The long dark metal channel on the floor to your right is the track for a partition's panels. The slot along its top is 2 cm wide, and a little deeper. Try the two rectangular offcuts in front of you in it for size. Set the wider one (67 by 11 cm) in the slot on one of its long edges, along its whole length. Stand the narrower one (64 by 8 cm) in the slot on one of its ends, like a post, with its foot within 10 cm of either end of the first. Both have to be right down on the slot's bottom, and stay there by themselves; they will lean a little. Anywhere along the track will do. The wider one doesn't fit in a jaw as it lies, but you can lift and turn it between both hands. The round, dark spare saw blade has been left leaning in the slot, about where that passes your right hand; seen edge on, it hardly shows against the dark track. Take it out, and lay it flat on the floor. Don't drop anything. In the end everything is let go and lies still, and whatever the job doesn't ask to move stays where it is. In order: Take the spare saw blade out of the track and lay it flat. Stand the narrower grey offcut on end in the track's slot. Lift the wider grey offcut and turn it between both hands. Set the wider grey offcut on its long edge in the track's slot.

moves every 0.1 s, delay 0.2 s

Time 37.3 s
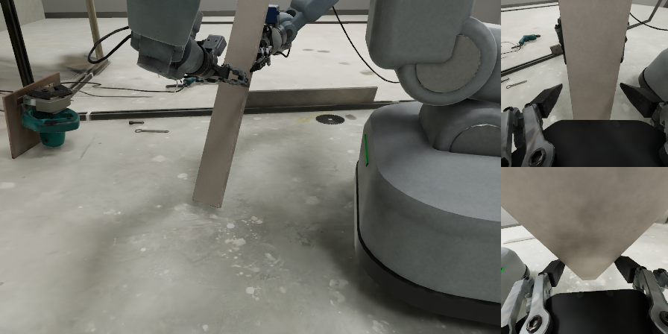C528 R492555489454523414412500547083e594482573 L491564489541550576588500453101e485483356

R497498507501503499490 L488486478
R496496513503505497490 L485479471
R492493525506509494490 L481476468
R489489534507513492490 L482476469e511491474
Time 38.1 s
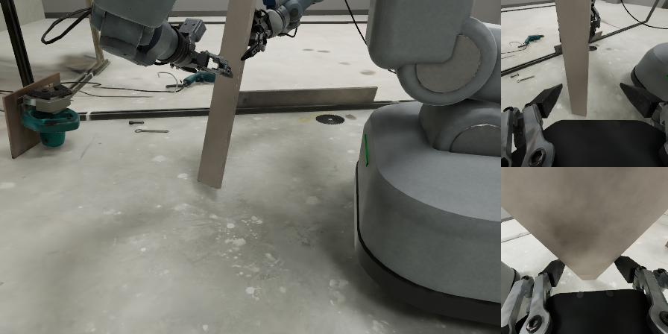C528 R486550506440539430425505566083e602468574 L481553472541550576588500453101e489476343

R486483548510518491490 L500498501
R486485550511518490490 L500498501
R487487550510518490490 L500498501
R486487551510519491490 L501498501
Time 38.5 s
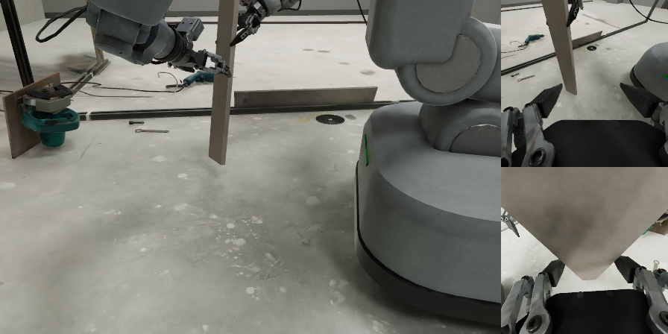C528 R480545530432560458450504586083e609457574 L480553470541550576588499453101e490476342

R487489551506521495490
R488490549502522499490
R491495549501523500490
R492498551501524500490
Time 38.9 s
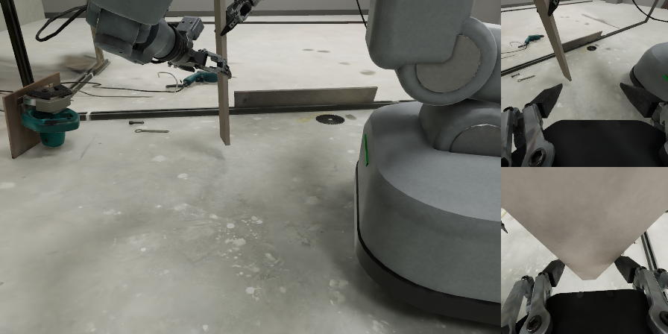C528 R475541548429568481474501597083e611454573 L480553470541550576588500453101e490476342

R493498551501523500490
R494500551501523499490
R493500552501524500490
R492498553501523500490
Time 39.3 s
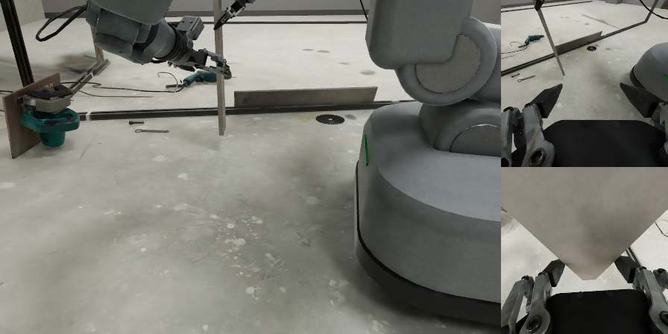C528 R472540570428569509513501599083e610456573 L480552470541550576588500453101e490476342

R492498553501523500490
R492497555502524500490
R492497554502524501490
R492496554501524501490
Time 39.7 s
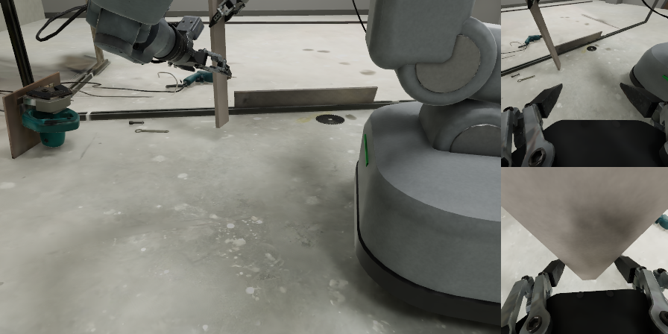C528 R470540588435569530542500591083e606461574 L480552470541550576588500453101e490476342

R492497555501524501490e475541498
R492496555501524501490e471546495
R495500555500525500490
R497501556500525499490
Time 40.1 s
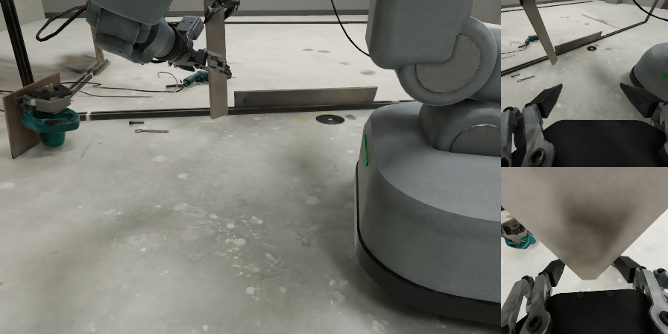C528 R466539610450568553573500569083e594475574 L480552470541550576588500453101e490476342

R494497556501525500490
R494495557501525501490
R496496556501525500490
R498498555501525500490
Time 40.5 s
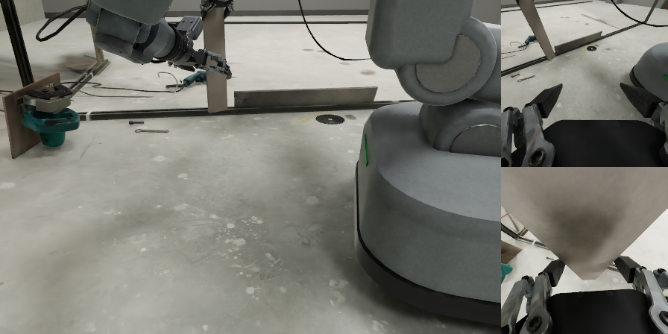C528 R465540628468569565590500544083e579487571 L480552470541550576588500453101e490476342

R499501545501519500490
R501504536500514499490
R501507532501508498490
R500509529501503498490
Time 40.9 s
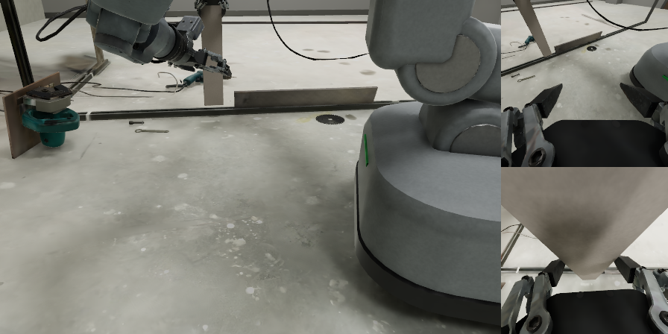C528 R463540646488569572599501516083e559491565 L480552470541550576588500453101e490476342

R502511526
R502511525
R503506516
R504502506
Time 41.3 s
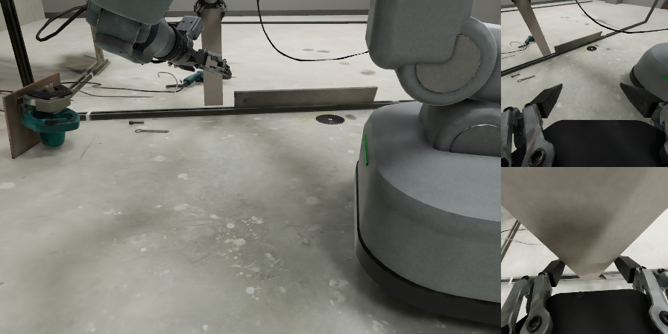C528 R461544656491569572599501512083e550489562 L480552470541550576588500453101e490476342

R503499503
R502499502
R502499502
R502499502
R502499502
hold
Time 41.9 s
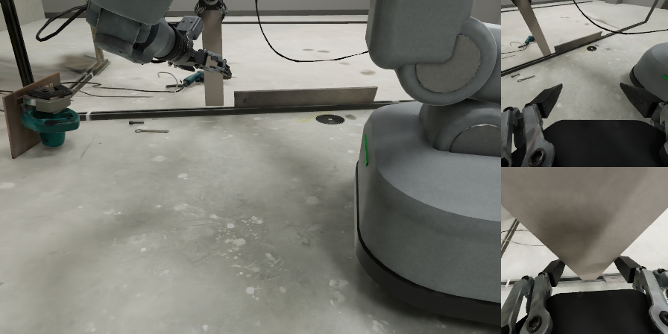C528 R461545658492569572599500511083e548488561 L480552470541550576588500453101e490476342

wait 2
R500504501
R500509501
R500510500
R500509499
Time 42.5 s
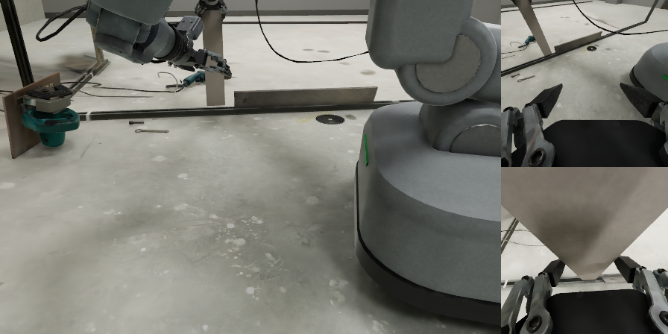C528 R462546659492568573599499511083e547489561 L480552470541550576588500453101e490476342

R501509500
R501510500
R501512500
R500513500
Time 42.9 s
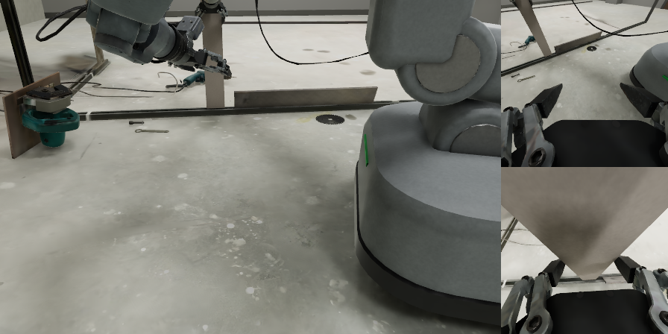C528 R462548659492568572599500511083e547489560 L480552470541550576588500453101e490476342

R501512500
R501510500
R501509500
R501508500
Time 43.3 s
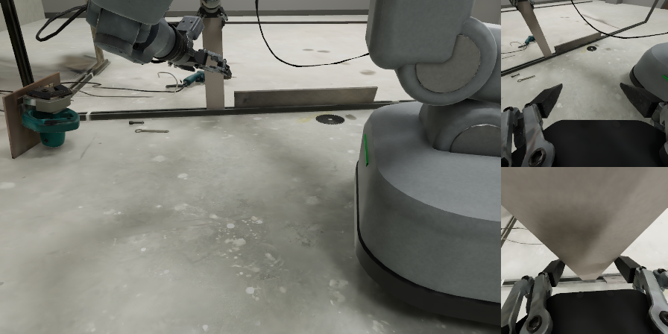C528 R462552659492568572599500511083e546490559 L480552470541550576588500453101e490476342

R501507499
R501507500
R500505500
R500504499
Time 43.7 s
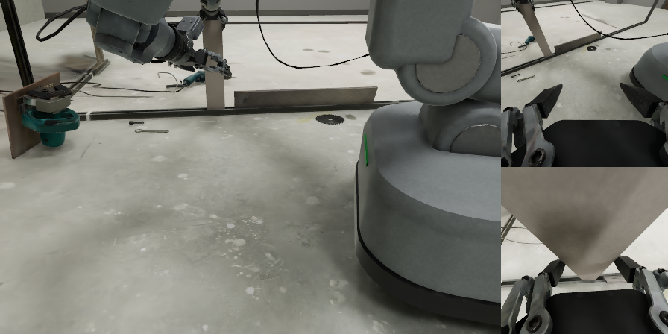C528 R462555659492568573599499511083e545491559 L480552470541550576588500453101e490476342

R500504498
R500504498
R500504498
R500504498
R500503498
R500503498
R500503499
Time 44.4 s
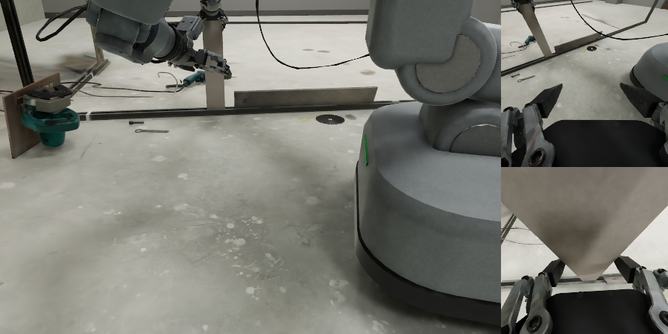C528 R462555659492568573599500511083e546491559 L480552470541550576588500453101e490476342

R500503499
R500503499
R500502499
R500502499
R500502499
R500502499
R500502499
R500502499
R501503495501499501490
R501503491502499501490
R501503484504500500490
R502503479506500500490
R502504477506499501490
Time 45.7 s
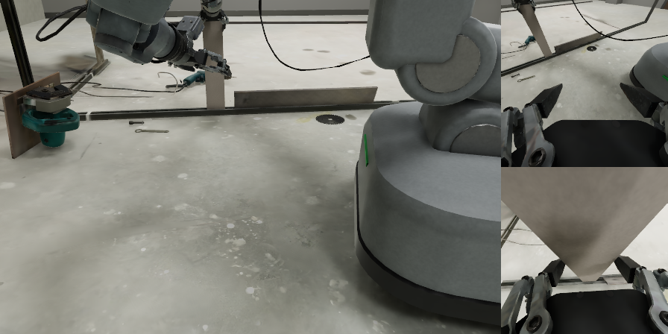C528 R462554656492565576599500511083e550493560 L480552470541550576588500453101e490476342

R502505478506499501490
R501505483504499500490
R500505485503499500490
R501505491
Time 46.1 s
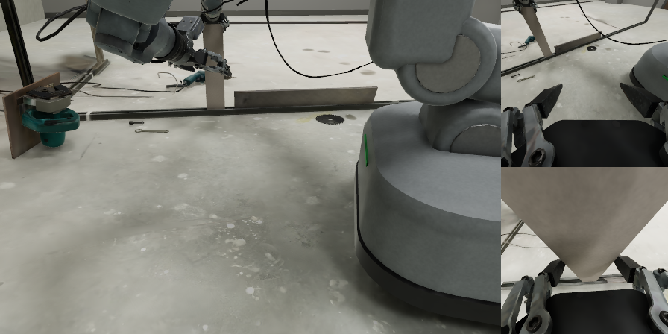C528 R463554650491558581599500511083e555497560 L480552470541550576588500453101e490476342

R501505493
R501504496500500499520
R501504497500500499520
R501503498500500500517
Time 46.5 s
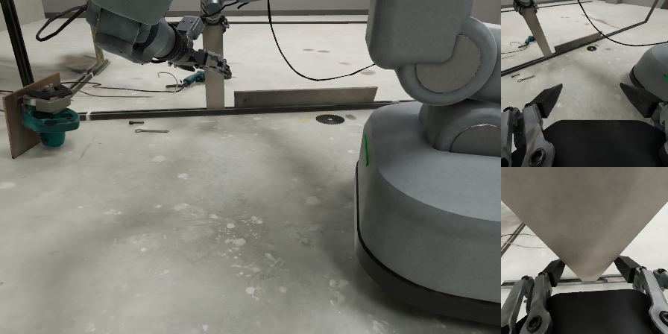C528 R463555647490556582599500511083e556498560 L480552470541550576588500453101e490476342

R501499502500501500506
R501497502
R501496503
R501497502
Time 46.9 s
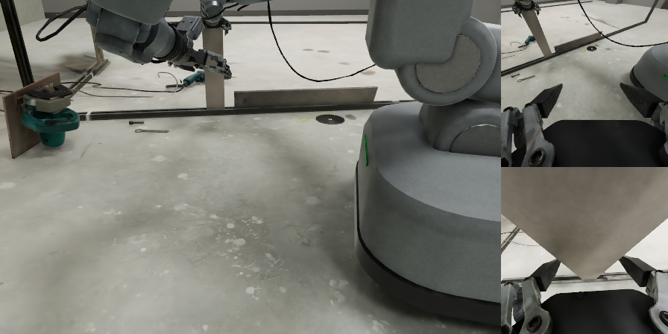C528 R463557645491557582599500512101e556499560 L480552470541550576588500453101e490476342

R501497494
R503497486
R503497471
R504498461
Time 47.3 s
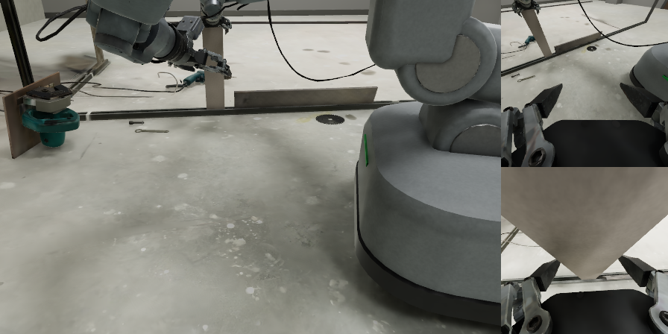C528 R464555643491556582599500511101e557499560 L480552470541550576588500453101e490476342

R502497455e513513498
R502497455e511514496
R501498464
R500498473
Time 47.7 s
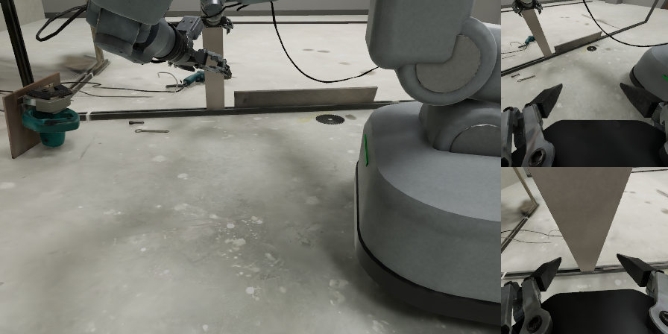C528 R466554630492556582599499510101e561502560 L480552470541550576588500453101e490476342

R500499487
R499500495
hold
hold
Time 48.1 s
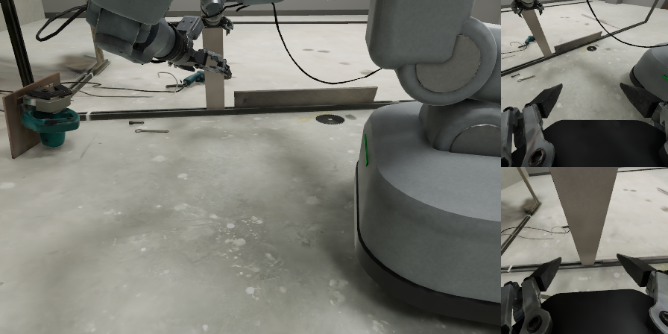C528 R466553621491557582599500511101e563504560 L480552470541550576588500453101e490476342

hold
hold
hold
hold
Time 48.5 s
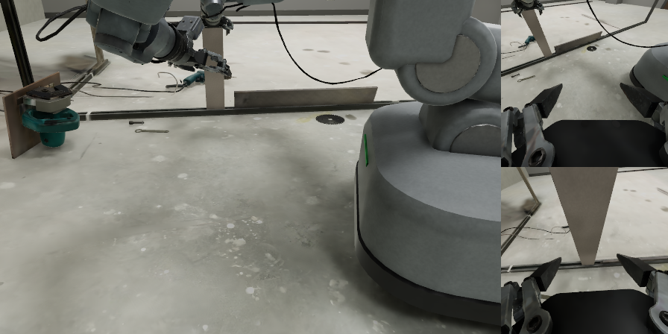C528 R466553621491557582599500511101e563504560 L480552470541550576588500453101e490476342

hold
hold
hold
hold
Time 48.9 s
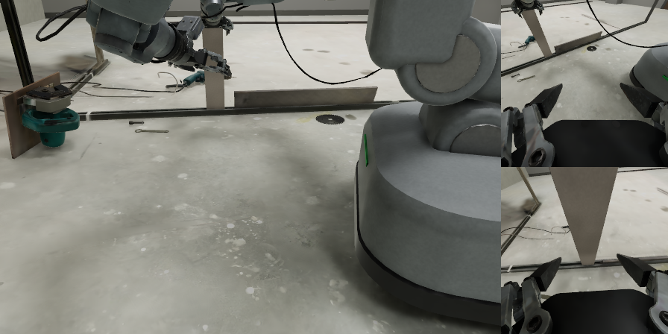C528 R466554621491557582599500511101e563504560 L480552470541550576588500453101e490476342

hold
hold
hold
hold
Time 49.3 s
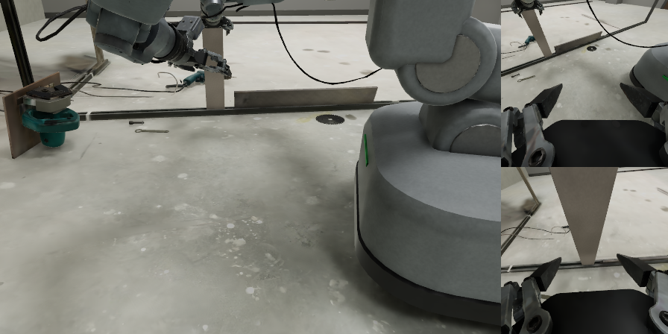C528 R466554621491557582599500511101e563504560 L480552470541550576588500453101e490476342

done
